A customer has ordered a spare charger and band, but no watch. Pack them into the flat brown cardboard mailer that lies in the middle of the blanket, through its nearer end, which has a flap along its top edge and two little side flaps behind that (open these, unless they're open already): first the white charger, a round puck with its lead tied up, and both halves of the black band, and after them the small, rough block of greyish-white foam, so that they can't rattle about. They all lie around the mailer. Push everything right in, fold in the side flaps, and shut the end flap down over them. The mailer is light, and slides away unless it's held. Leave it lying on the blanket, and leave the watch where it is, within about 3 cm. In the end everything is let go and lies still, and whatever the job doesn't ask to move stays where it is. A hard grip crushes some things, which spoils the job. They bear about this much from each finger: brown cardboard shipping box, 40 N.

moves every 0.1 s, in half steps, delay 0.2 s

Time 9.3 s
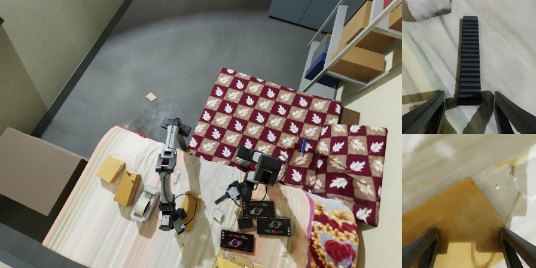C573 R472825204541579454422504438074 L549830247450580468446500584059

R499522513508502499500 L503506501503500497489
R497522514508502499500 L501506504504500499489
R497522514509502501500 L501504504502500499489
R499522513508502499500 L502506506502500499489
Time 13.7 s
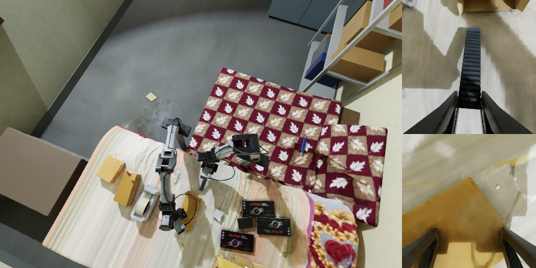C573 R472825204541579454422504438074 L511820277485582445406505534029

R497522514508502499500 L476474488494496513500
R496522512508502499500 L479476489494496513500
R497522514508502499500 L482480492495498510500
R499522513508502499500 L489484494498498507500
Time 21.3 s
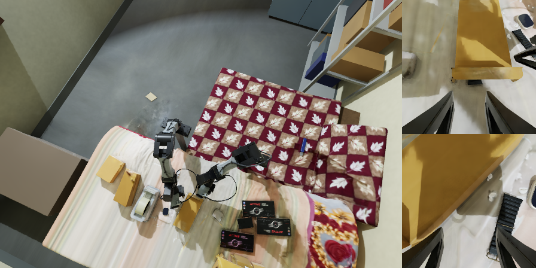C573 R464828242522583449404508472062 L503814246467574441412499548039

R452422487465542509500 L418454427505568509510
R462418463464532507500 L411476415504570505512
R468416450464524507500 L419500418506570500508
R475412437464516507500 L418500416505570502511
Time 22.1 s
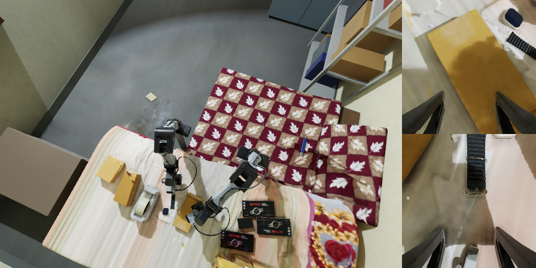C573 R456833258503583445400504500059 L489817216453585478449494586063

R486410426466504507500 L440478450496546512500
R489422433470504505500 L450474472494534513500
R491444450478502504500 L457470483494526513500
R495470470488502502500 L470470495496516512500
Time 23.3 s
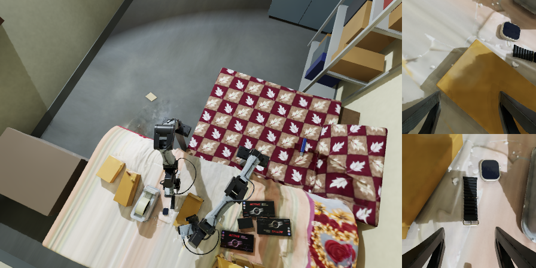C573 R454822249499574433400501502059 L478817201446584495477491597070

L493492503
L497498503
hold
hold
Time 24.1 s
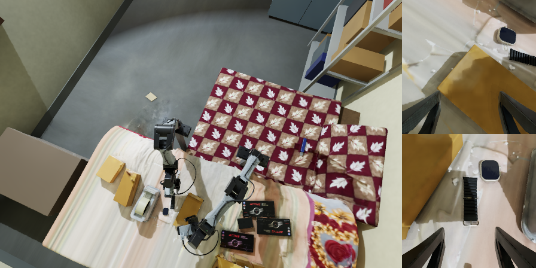C573 R454822249499574433400501502059 L477815201445583496479491597070

hold
R499516486499500498500 L491530505498512501500
R496530474499500496500 L482556509496524501500
R499540475 L482564514496526501500
R500568489508500493500 L489554517500518500500
R499576492510500492500 L493528516499512503500
R498574490508500493500 L493508509498506505500
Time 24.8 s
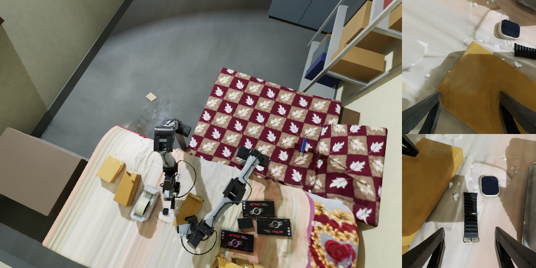C573 R454820242499570428400501502059 L476823202445583500486492599070

R498560501508498493500 L493504509499504503500
R499554509510498494500 L502516516
R499552513511498496500 L505522517
R501550513509498496500 L505524517
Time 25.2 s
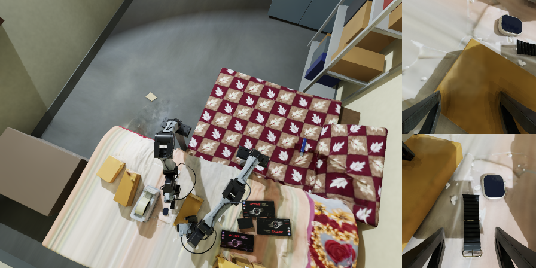C573 R454826239500569428400503502059 L475825201443582499489493599070

R500552517509500496500 L505524519
R500554517511500496500 L505524517
R500556517511498496500 L508530520
R500552517511498496500 L511530522505502496500
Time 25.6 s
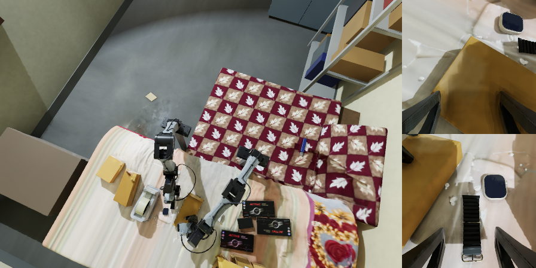C573 R454827238501569428400504502059 L475826201443582499490494599070

R501552519512498498500 L513528523507502495500
R502552521510498498500 L513528523507500495500
R500550522510498498500 L513528523507500495500
R501550523512498498500 L513528523506500493500
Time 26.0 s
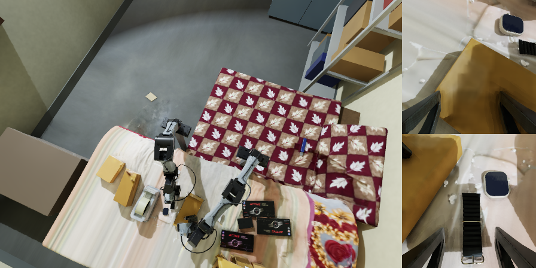C573 R454829237501569428400504502059 L475826201441581499490495599070

R501546523512498498500 L513528523506500493500
R501546523512498498500 L513528523506500493500
R501546523512498498500 L512528521508500493500
R501546523512498498500 L510526520507500491500
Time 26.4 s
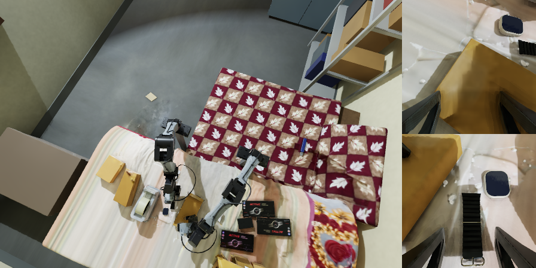C573 R454830237501569428400504502059 L475826201440580498491495599070

R499536520510500498500 L509526518508500493500
R499520513 L509526518506500493500
R499512509 L509524518506500493500
R499512509 L509524518506502493500
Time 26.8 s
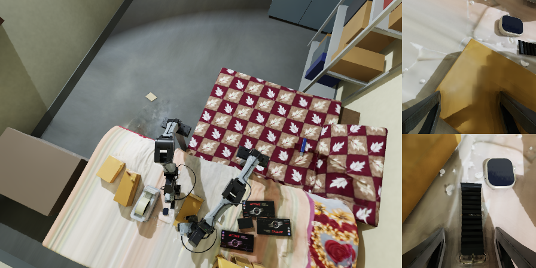C573 R454834239502571430400505502059 L475826201440580498490495599070

R499512509 L508526516505502492500
R499512509 L508524516506502493500
R499510509 L508524514504502494500
R499510509 L508524514504502494500
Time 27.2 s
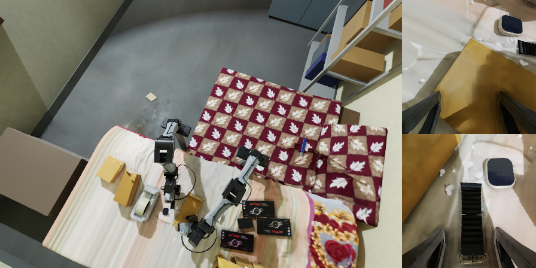C573 R454834239502571430400505502059 L475826202440580498490495599070

R500510506 L508524514504500494500
R500510506 L508524514504500494500
R500510506 L508524514506502493500
R500508506 L508524514506500493500
R500508506 L508524514504500494500
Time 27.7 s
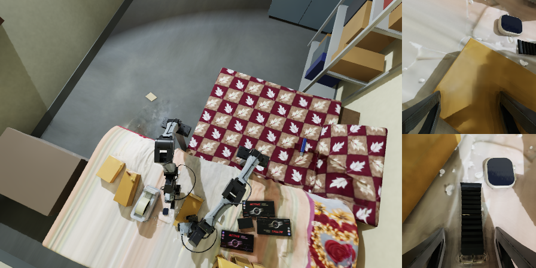C573 R454834239502571430400505502059 L475826202440580498490495599070

R500510506 L507524512504500494500
R500508506 L507524512504500494500
R500508506 L507524512504500494500
R500508506 L507524512504500494500
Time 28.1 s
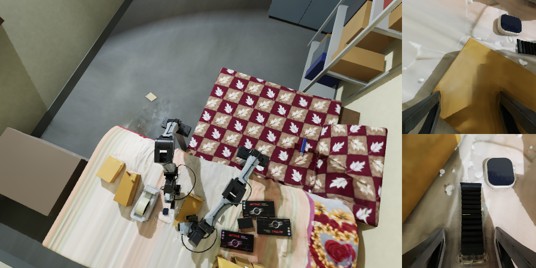C573 R454834239502571430400505502059 L475826202441580499491495599070

R500508506 L507524512504500494500
R500508506502498499495 L507524512504500494500
R500508506502498499495 L507524512504500494500
R500508506503500501490 L507524512504500494500
R498508507503500501490 L507524512504500494500
R497508508503502503490 L507524512504500494500
R494506507503502503490 L507524512504500494500
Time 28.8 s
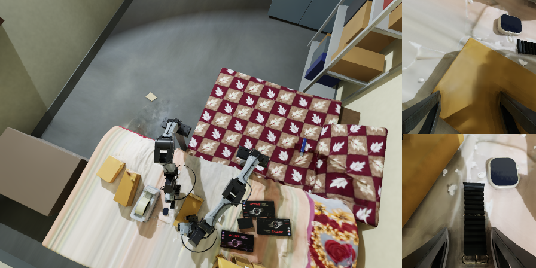C573 R455834239504571430400507501049 L475826202441580499491495599070

R494506507503502503490 L507524512504500494500
R492506507501502504490 L507524512504500494500
R493506505501502504490 L507524512504500494500
R494506507503502503490 L507524512504500494500
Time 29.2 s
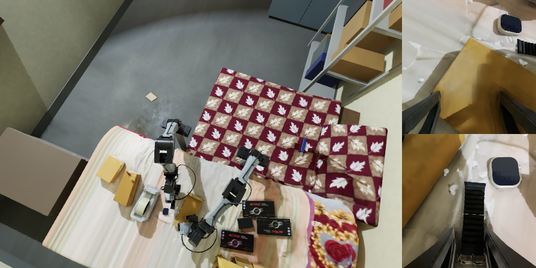C573 R455834239505571430400508501035 L475826202441580499491495599070

R494506507503502503490 L507524512504500494500
R493504505501502504490 L507524512504500494500
R495502504501502504490 L507524512504500494500
R496504506503502503495 L507524512504500494500
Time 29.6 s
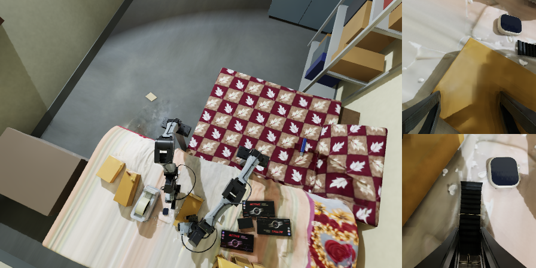C573 R455834239504571430400507501026 L475826202441580499491495599070

R496504506503502503495 L507524512504500494500
R495502504501502502495 L507524512504500494500
R495502504501502502505 L507524512504500494500
R495504504 L507524512504500494500
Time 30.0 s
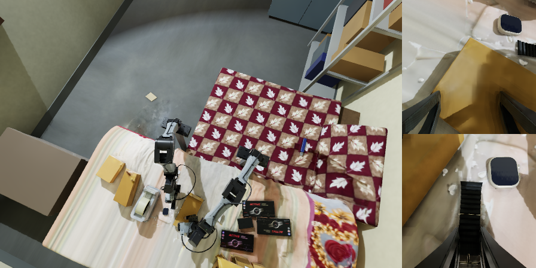C573 R455834239504571430400507501026 L475826202441580499491495599070

R496504506 L507524512504500494500
R496504506 L507524512504500494500
R496504506 L507524512504500494500
R496504506 L507524512504500494500
R496504506 L507524512504500494500
R496504506 L507524512504500494500
R496504506 L507524512504500494500
R496504506 L507524512504500494500
R496504506 L507524512504500494500
R496504506 L507524512504500494500
R497482508 L507524512504500494500
R500460511 L507524512504500494500
R505432519 L507524512504500494500
R515406522496502501500 L507524512504500494500
R539404539492508501500 L507524512504500494500
R556398540484514502500 L507524512504500494500
R576406552481516501500 L507524512504500494500
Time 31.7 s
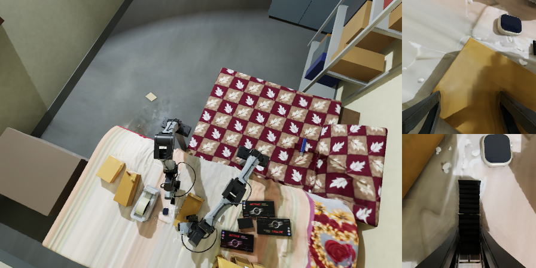C573 R454833248500579438400504504025 L475826202441580499491495599070

R575414559483520500500 L505524513504500494500
R566420560483526500500 L507524512504500494500
R567422556480530499500 L507524512504500494500
R571426539477532496500 L507524512504500494500
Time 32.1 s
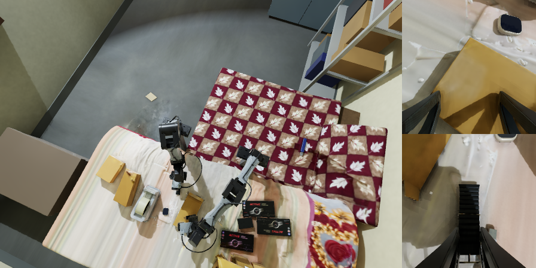C573 R464828264493581442400497508025 L475826202441580499491495599070

R574432525476532494500 L507524512504500494500
R585442497474538493500 L507524512504500494500
R599446474470542490500 L507524512504500494500
R614450434464546486500 L507524512504500494500
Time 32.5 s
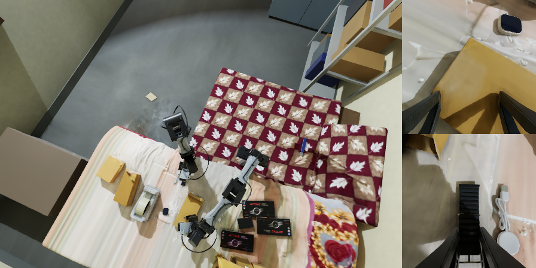C573 R474826278481582447402488517025 L475826202441580499491495599070

R617460420464546486500 L507524512504500494500
R601466424466540485500 L507524512504500494500
R590462433467534483500 L507524512504500494500
R569458445469526482500 L507524512504500494500
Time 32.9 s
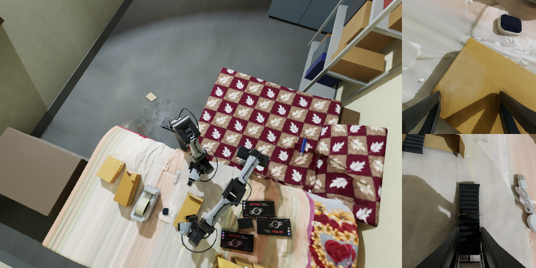C573 R488827275467579449407483533025 L475826202441580499491495599070

R559458453471518481500 L507524512504500494500
R547458462476510483500 L507524512504500494500
R541460469481506484500 L507524512504500494500
R538460472482504486500 L507524512504500494500
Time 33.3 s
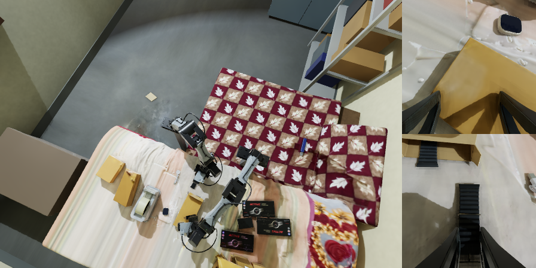C573 R494827271462576448412486544025 L475826202441580499491495599070

R538460472482502486500 L507524512504500494500
R538460472483502485500 L507524512504500494500
R540460471484500487500 L507524512504500494500
R534464476485500489500 L507524512504500494500
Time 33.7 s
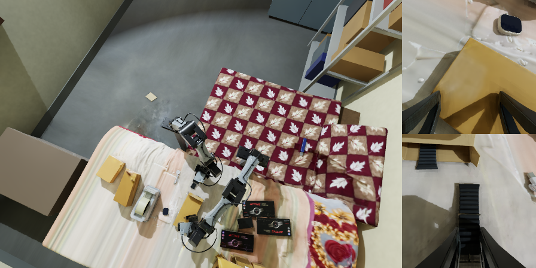C573 R494827270461576447412487546025 L475826202441580499491495599070

R523472482488500492500 L507524512504500494500
R513476489493500492500 L507524512504500494500
R509478490493500494500 L507524512504500494500
R509482490496500495500 L507524512504500494500
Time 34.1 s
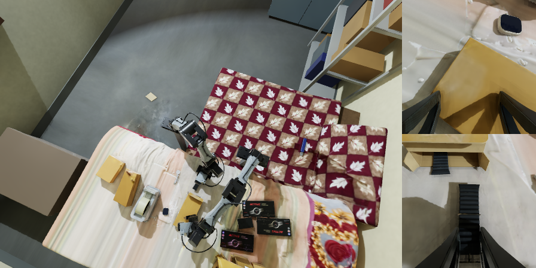C573 R497825269463574444412491547025 L475826202441580499491495599071

R504490494 L507524512504500494500
L507524512504500494500
L507524512504500494500
L507524512504500494500
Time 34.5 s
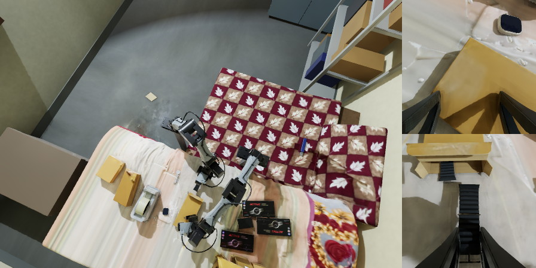C573 R499823267465574442412495547025 L475826202441580499491495599071

R491512488498500501500 L507524512504500494500
R486524475494498500500 L507524512504500494500
R479532468493498503500 L507524512504500494500
R458546474501498513500 L507524512504500494500
R444556477509500518500 L507524512504500494500
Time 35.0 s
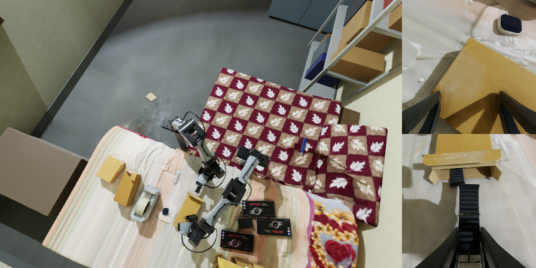C573 R502821263470571437411503546025 L475826202441580499491495599071

R442556478511498517500 L507524512504500494500
R447548469507498517500 L507524512504500494500
R453542462504498516500 L507524512504500494500
R450540455499500515500 L507524512504500494500
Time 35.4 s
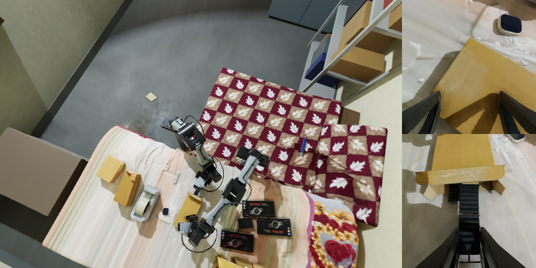C573 R497823257468569435411503546025 L475826202441580499491495599071

R450538455499500515500 L507524512504500494500
R453544462504498516500 L507524512504500494500
R455546466507498517500 L507524512504500494500
R465542481508498514500 L507524512504500494500
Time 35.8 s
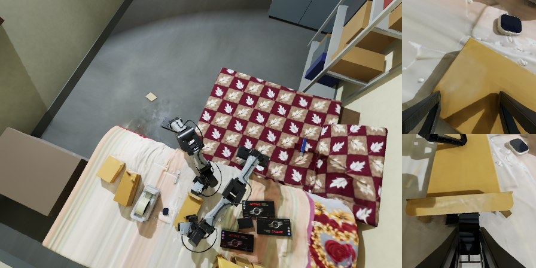C573 R492825248467565432412504547025 L475826202441580499491495599071

R474538495509498512500 L507524512504500494500
R481536505508498510514 L507524512504500494500
R483536507507498508512 L507524512504500494500
R482538509507500508506 L507524512504500494500
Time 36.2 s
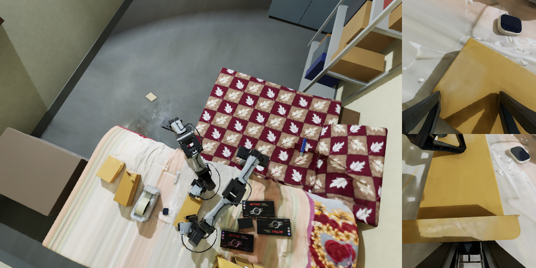C573 R490825244465563431411502546028 L475826202441580499491495599071

R482538509509500507500 L507524512504500494500
R482532509509500507500 L507524512504500494500
R487518505506500504500 L507524512504500494500
R502500516 L507524512504500494500
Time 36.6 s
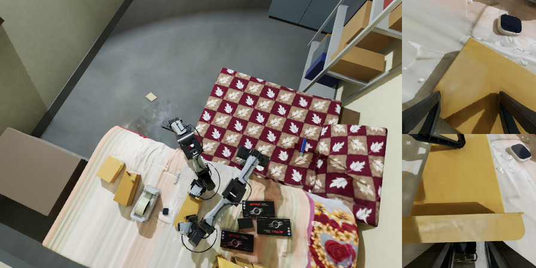C573 R489828244464564432411499546037 L475826202441580499491495599071

R510490531 L507524512504500494500
R521486543499500503500 L507524512504500494500
R526482550 L507524512504500494500
R530480550496500501500 L507524512504500494500
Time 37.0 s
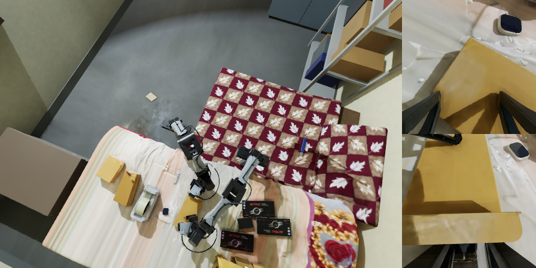C573 R488829245463564433411496546037 L475826202441580499491495599071

R534478538495500498500 L507524512504500494500
R534476526494498496500 L507524512504500494500
R531474518493498494500 L507524512504500494500
R528476517493498494500 L507524512504500494500
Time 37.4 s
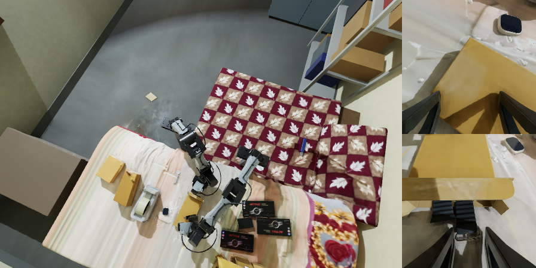C573 R491830251461563433411493545037 L475826202441580499491495599071

R528476517494498496500 L507524512504500494500
R524476517496500495500 L507524512504500494500
R523478515496500495500 L507524512504500494500
R526476511493498494500 L507524512504500494500
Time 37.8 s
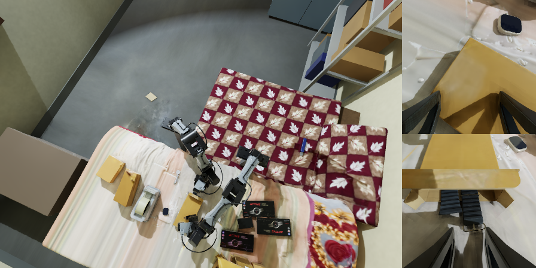C573 R494830252462563432411494545037 L475826202441580499491495599071

R527474509493498494500 L507524512504500494500
R523476508494498496500 L507524512504500494500
R519476505494500496500 L507524512504500494500
R517476504496500495500 L507524512504500494500
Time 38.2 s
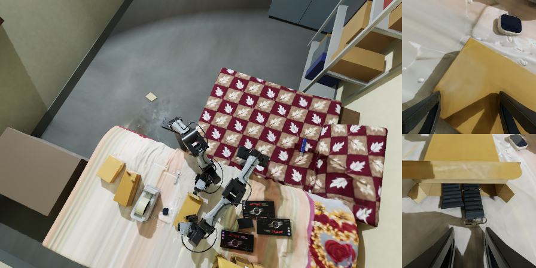C573 R495830254462563432411494544037 L475826202441580499491495599071

R517476504496500495500 L507524512504500494500
R520474501493498494500 L507524512504500494500
R517474500493498494500 L507524512504500494500
R510478498494500496500 L507524512504500494500
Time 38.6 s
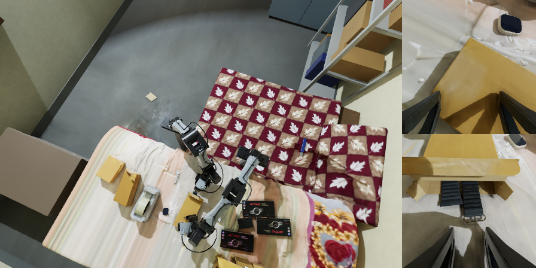C573 R495830254462563433411493544037 L475826202441580499491495599071

R503490501 L507524512504500494500
L507524512504500494500
R498504505 L507524512504500494500
R497504503 L507524512504500494500
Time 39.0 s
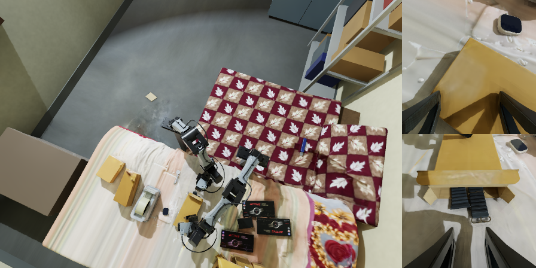C573 R497826254463562430410497544037 L475826202441580499491495599071

R497504503 L507524512504500494500
R497504503 L507524512504500494500
R499502503 L507524512504500494500
L507524512504500494500
L507524512504500494500
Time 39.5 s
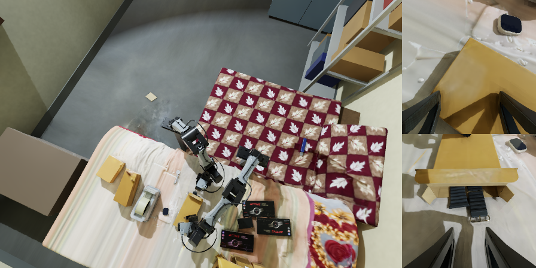C573 R497827254463562431410497544037 L475826202441580499491495599071

L507524512504500494500
R500512500498498501494 L507524512504500494500
R497524499494498500494 L507524512504500494500
R494532500497498503492 L507524512504500494500
R487546505503498507495 L507524512504500494500
R487548510508498510500 L507524512504500494500
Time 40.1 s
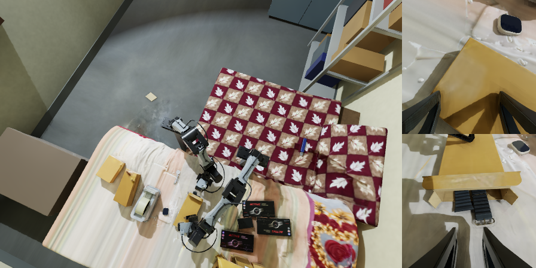C573 R498825252465559427410503545030 L475826202441580499491495599071

R485544512511498511500 L507524512504500494500
R480538499508500510500 L507524512504500494500
R476536488508500510500 L507524512504500494500
R472536479507500508500 L507524512504500494500
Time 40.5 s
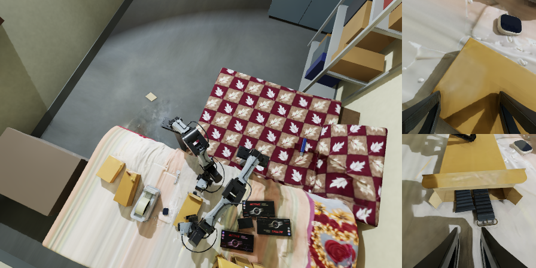C573 R498827252466558426410503544027 L475826202441580499491495599071

R472532468507500506500 L507524512504500494500
R473528457506500504500 L507524512504500494500
R476526456508498503500 L507524512504500494500
R481528458507496502500 L507524512504500494500
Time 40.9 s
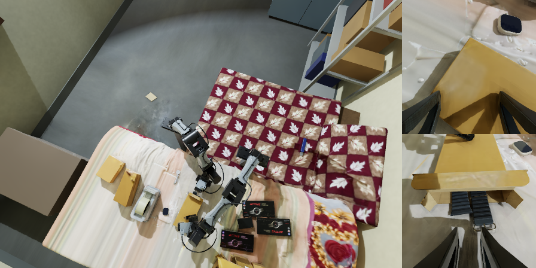C573 R496829250464558427410500544027 L475826202441580499491495599071

R481530458507496502500 L507524512504500494500
R484532465509496501500 L507524512504500494500
R487530473509496501500 L505524513504500494500
R491528476509496501500 L505524513504500494500
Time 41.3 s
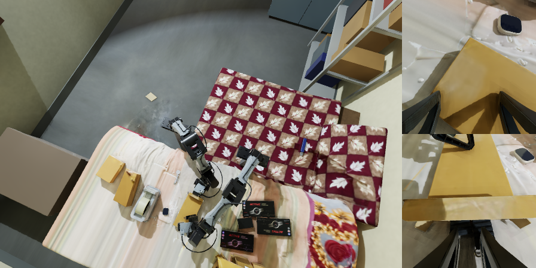C573 R493828244463557426410500545027 L475826202441580499491495599071

R491528478507498502500 L507524512504500494500
R491530482507498502500 L507524512504500494500
R489530489509498501500 L507524512504500494500
R502522516510498498500 L507524512504500494500
